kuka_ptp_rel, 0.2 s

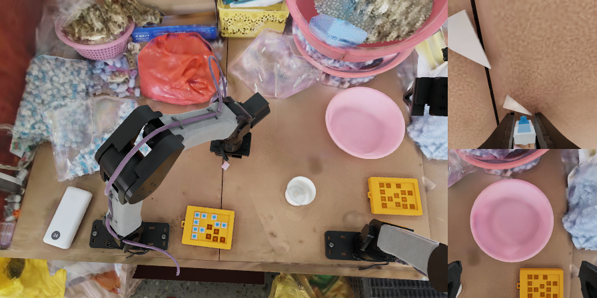R joints -13 75 91 -79 -6 -11, 276 -342 300, 46 0 -89, 1 -100 0, 90. L joints -46 113 70 -47 0 -41, 241 52 13, 0 0 -100, -8 -100 0, 14. Camera -30 53 842, 32 2 -95, 5 -100 0

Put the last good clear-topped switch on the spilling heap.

L: PTP_REL {A1 -0.09, A2 -2.43, A3 2.77, A4 -5.18, A5 0.00, A6 -0.09}
L: GRIP(8.7)
